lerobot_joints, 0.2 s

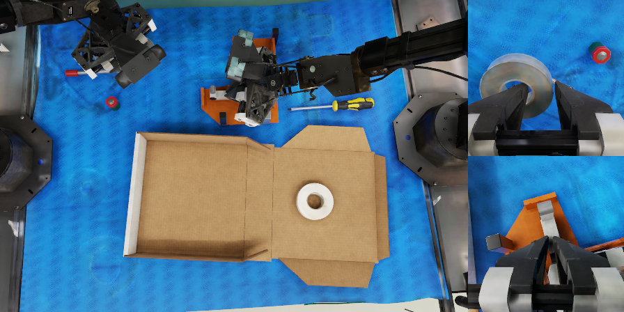R joints -15 14 35 -30 -1 32, 119 -19 38, 17 64 -74, 96 -28 -2, 3. L joints 33 0 27 -1 62 85, 180 186 94, 0 -2 -100, -62 78 -2, 24. Camera -170 -7 771, 20 -1 -98, -6 -100 0
{"right_j1.pos": -14.8, "right_j2.pos": 13.9, "right_j3.pos": 35.1, "right_j4.pos": -30.0, "right_j5.pos": -0.6, "right_j6.pos": 31.9, "right_grip.pos": 5, "left_j1.pos": 32.9, "left_j2.pos": 0.4, "left_j3.pos": 27.1, "left_j4.pos": -1.2, "left_j5.pos": 61.6, "left_j6.pos": 85.0, "left_grip.pos": 39}

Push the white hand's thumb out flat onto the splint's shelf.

{"right_j1.pos": -15.4, "right_j2.pos": 13.3, "right_j3.pos": 36.0, "right_j4.pos": -30.2, "right_j5.pos": -0.7, "right_j6.pos": 32.1, "right_grip.pos": 5, "left_j1.pos": 32.5, "left_j2.pos": 0.1, "left_j3.pos": 26.8, "left_j4.pos": -1.1, "left_j5.pos": 61.7, "left_j6.pos": 84.6, "left_grip.pos": 0}
